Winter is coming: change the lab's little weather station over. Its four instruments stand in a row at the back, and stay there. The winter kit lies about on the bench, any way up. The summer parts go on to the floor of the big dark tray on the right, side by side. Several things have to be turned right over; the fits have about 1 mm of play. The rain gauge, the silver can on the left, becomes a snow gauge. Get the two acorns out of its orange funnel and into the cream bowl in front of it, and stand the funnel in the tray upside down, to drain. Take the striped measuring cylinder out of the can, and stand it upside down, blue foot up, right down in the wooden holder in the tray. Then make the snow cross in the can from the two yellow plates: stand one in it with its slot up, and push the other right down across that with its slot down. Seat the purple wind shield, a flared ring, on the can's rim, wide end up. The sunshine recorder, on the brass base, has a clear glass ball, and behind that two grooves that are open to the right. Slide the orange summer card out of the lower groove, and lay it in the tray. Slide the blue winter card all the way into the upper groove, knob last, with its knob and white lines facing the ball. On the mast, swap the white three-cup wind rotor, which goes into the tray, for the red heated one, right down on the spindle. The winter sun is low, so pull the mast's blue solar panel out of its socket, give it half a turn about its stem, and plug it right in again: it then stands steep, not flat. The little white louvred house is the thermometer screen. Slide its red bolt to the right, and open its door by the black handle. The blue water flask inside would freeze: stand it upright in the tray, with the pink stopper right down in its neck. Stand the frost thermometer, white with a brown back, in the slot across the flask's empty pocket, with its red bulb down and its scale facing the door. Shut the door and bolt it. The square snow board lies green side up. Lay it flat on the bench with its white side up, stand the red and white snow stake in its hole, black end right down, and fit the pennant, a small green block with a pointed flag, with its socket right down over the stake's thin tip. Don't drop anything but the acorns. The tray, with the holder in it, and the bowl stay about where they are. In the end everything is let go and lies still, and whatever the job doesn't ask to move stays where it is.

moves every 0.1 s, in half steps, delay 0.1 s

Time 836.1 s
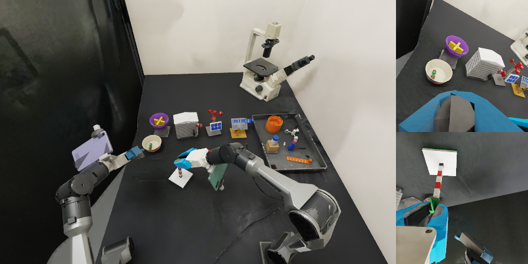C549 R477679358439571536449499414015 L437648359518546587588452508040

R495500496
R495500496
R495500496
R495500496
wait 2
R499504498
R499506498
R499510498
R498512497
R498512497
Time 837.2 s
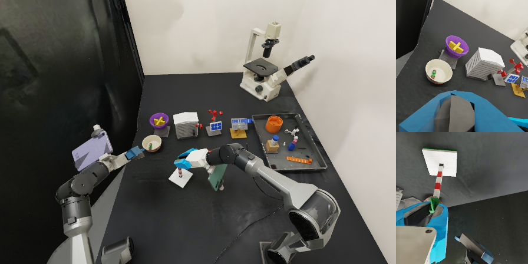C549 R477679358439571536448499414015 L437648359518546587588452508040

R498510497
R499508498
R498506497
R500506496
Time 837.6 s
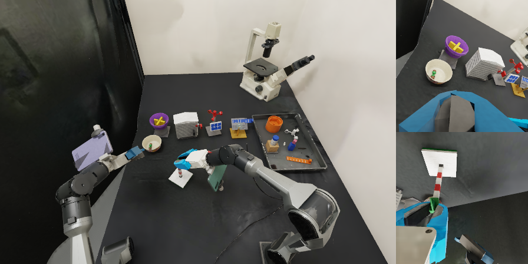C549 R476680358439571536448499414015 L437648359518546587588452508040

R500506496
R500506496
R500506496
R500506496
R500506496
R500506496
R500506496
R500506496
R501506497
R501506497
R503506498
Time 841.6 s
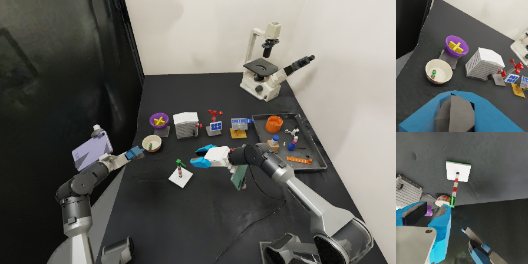C549 R498668355443570543449512415032 L437648359518546587588452508040

R563488511517496486500
R565490510517496486500
R571488509520496482500
R583486509522496478500
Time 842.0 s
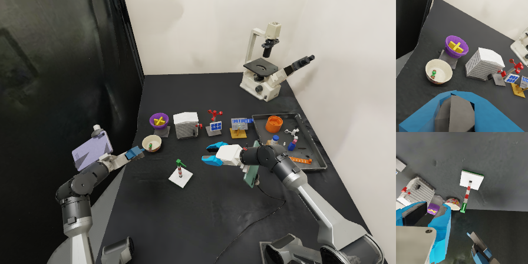C549 R510665358448569550452525416032 L437648359518546587588452508040

R561488507516498484500
R563490506515498482500
R572490506516498480500
R586488507520498475500
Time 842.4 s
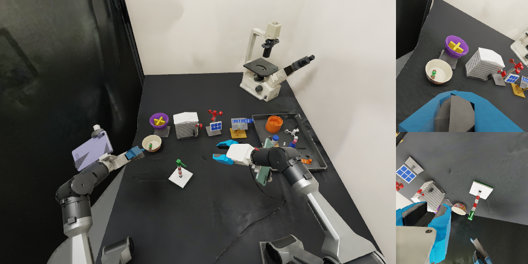C549 R519663360453568556455537418032 L437648359518546587588452508040

R562492505514498481500
R562492505513498479500
R571492504514498476500
R584488504517500472500
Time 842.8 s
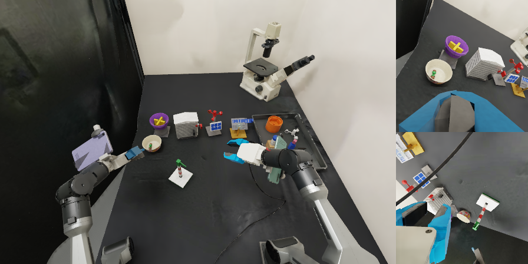C549 R533661361461568563462550423032 L437648359518546587588452508040

R589486503516500471500
R589486503515500469500
R587486504515500469500
R587482504515500469500
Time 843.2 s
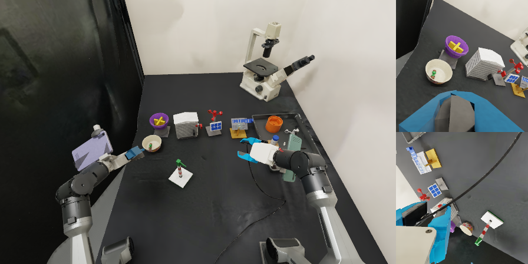C549 R547659363472567569470562428032 L437648359518546587588452508040

R589480503514500467500
R586480503512500468500
R583478502509500467500
R576476501509500470500
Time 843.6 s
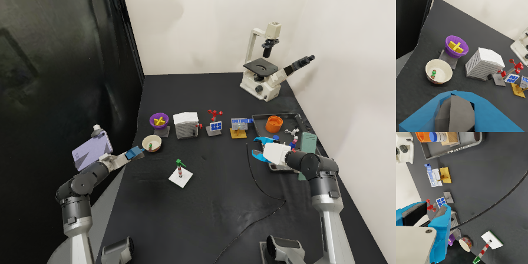C549 R562657363484566573482571432032 L437648359518546587588452508040

R566476500508500473500
R547480499505500481500
R538482499505502484500
R534482499504502486500
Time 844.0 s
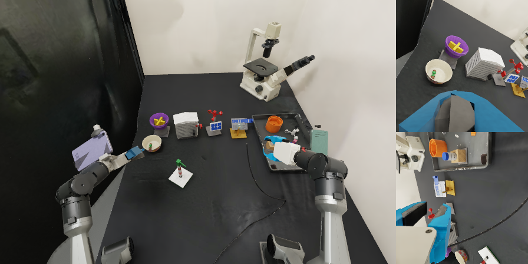C549 R572655363492565575491575434032 L437648359518546587588452508040

R532482500504502486500
R530482500505500488500
R525484500504500491500
R517484502503500494500
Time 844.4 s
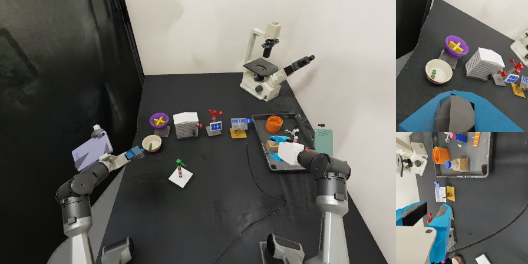C549 R577654363498565576496576435032 L437648359518546587588452508040

R511482503504500495500
R511482503
R514484501504502495500
R510486501
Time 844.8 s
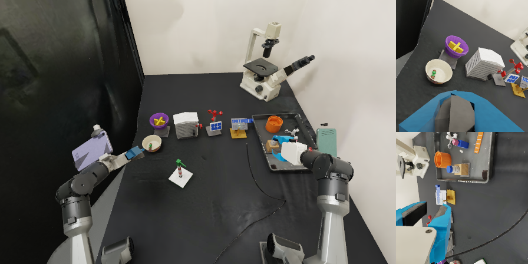C549 R580653363500565576499576435032 L437648359518546587588452508040

R504486503
R504488503
R504488503
R504488503
R504488503
R504488503
R502488503
R502490503
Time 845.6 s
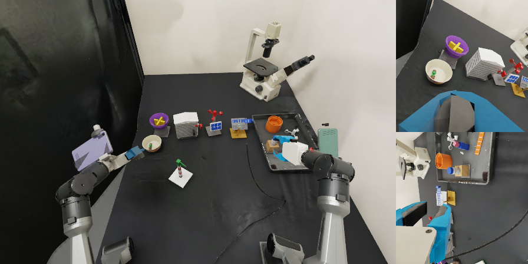C549 R581653363501564577499577436032 L437648359518546587588452508040

R502492503
R501494502
R499496503
R499496503
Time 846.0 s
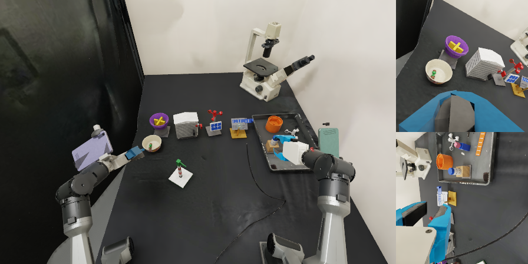C549 R581652363501564577499577436032 L437648359518546587588452508040

R499496503
R499496503
R499496503
R499496503
R499496503
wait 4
R488506507496494497500
R476512514492488493500
R461522524488480486500
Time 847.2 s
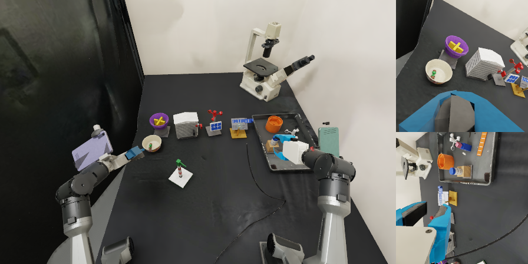C549 R580651363500564577501577436032 L437648359518546587588452508040

R453534531483476482500
R445542537482474476493
R441540542484472472494
R462530530489482481500
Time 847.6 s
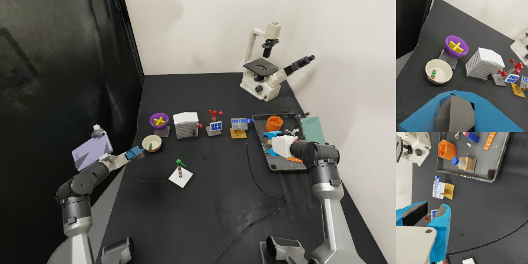C549 R571655369496569572519571432028 L437648359518546587588452508040

R461526533493482479500
R453526540494478473500
R461522533495482478500
R457524538496480477500
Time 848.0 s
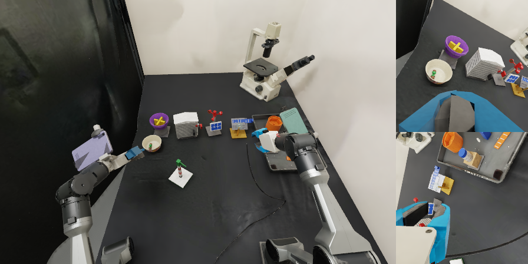C549 R562659374496573568537565433027 L437648359518546587588452508040

R452526541499478473500
R458522535499482478500
R454524537500480475500
R448526542501478472500
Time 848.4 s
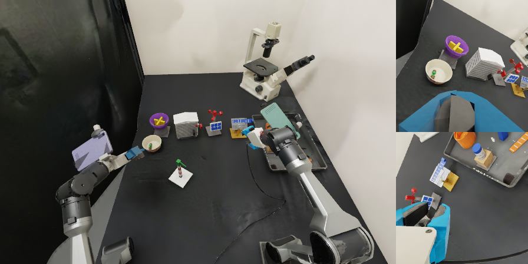C549 R554662380497574567552559438027 L437648359518546587588452508040

R458522535503482476500
R451524536504480475500
R446524539505478472500
R457522533503482476500
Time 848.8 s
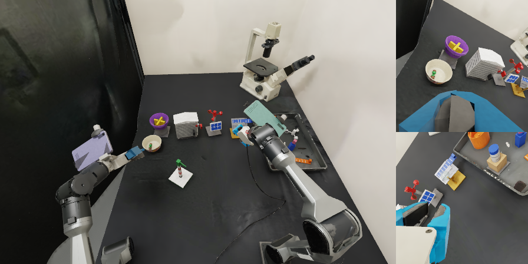C549 R546665385498573568566552446027 L437648359518546587588452508040

R450524534504478475500
R445526537505476472500
R456522531505480477500
R448526534507478476500
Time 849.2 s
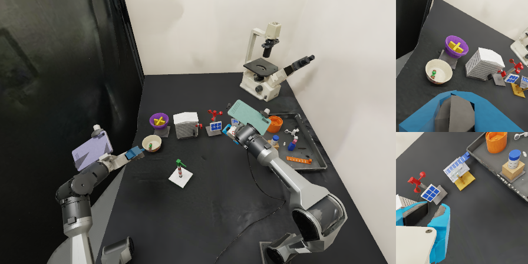C549 R537669391499572570579544456027 L437648359518546587588452508040

R441528535508476473500
R453524531507480476500
R448526529507478476500
R441528530509474475500
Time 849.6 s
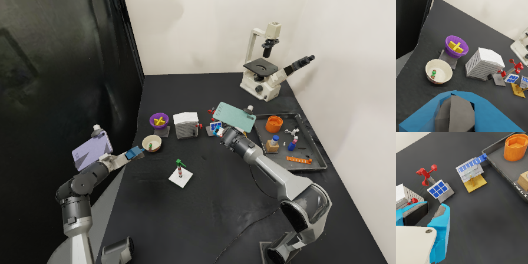C549 R528673396499569572588535468027 L437648359518546587588452508040

R450524525508478477500
R443528525507476476500
R439532527509474475500
R448528522508476477500
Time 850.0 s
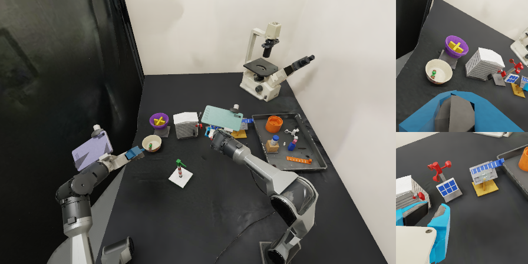C549 R518677400497567575595526481027 L437648359518546587588452508040

R444534522508474477500
R437538523509474475500
R444534519508476477500
R443538518508476477500
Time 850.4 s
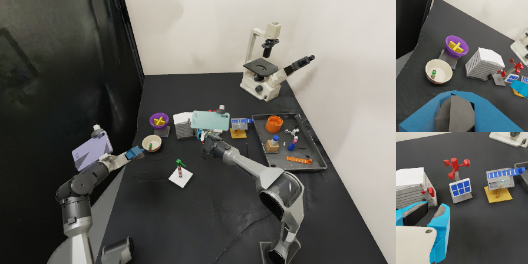C549 R509683404493564577599516495027 L437648359518546587588452508040

R451536518507478480500
R455534518505478481500
R470524512504484486500
R477520513505488488500
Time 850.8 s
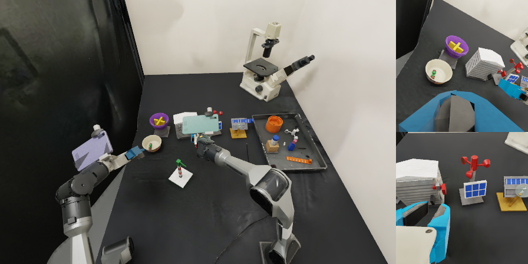C549 R500689406489563577599508507027 L437648359518546587588452508040

R482520512505490488500
R483522511503490489500
R484520509501492490500
R489518509502494492500
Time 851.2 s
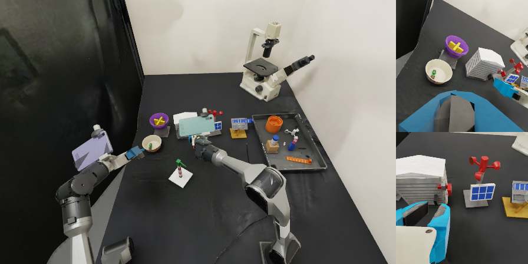C549 R497692408487562578599504513027 L437648359518546587588452508040

R492514507502494492500
R495514507502496492500
R497514511501496493500
R498514513502498495500
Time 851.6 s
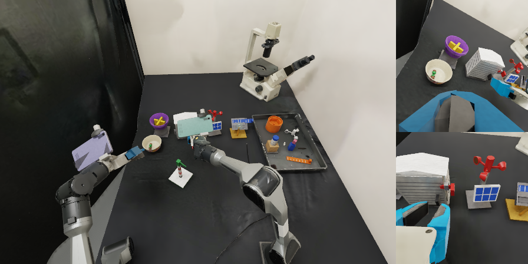C549 R495693409486562578599503515027 L437648359518546587588452508040

R500512509502498495500
R505510504
R506508503
R506506503
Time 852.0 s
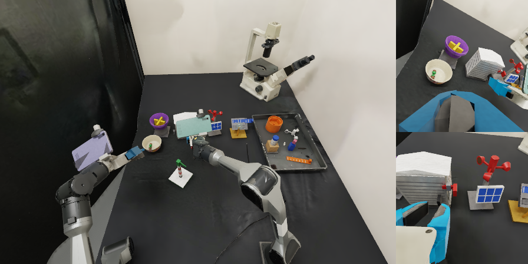C549 R494694410486561578599502516027 L437648359518546587588452508040

R508506502
R508506502
R508506502
R508506502
R508506502
R508506502
R507506501
R507506501
R504506500
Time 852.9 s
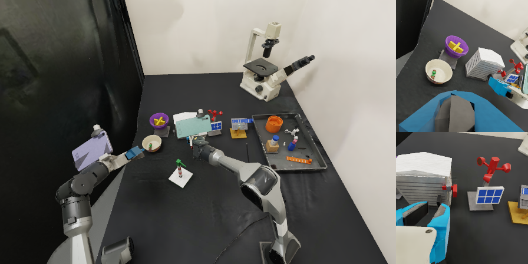C549 R494694411486561578599501517027 L437648359518546587588452508040

R504506500
R506504499
R506504499
R504502500
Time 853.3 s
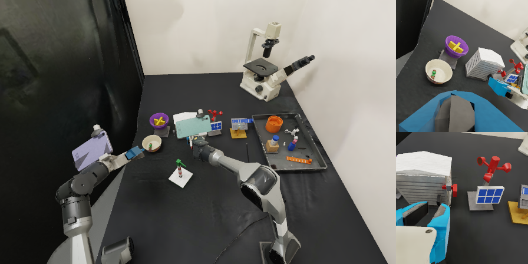C549 R494695411486561578599501517027 L437648359518546587588452508040

R504502500
R506510510
R505516518
R505518525
R503510519
R503506517
